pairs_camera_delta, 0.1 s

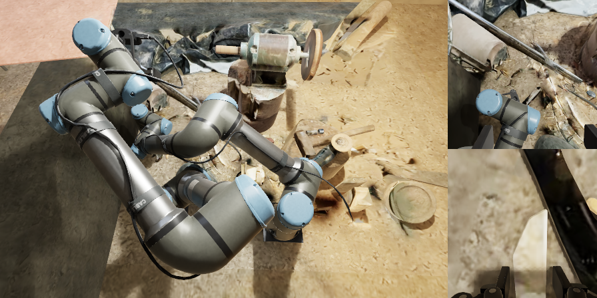R -399 -34 1353, -1 47 89, 27 85 -45, 45. L -277 -234 809, 4 1 100, 100 5 -4, 87. Camera 1206, 1 -47 -88

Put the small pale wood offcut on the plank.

R: position x=+0 y=+2 z=+6 rotation rx=+0.0 ry=+0.2 rz=+0.3 grip=-40 | L: grip=+1
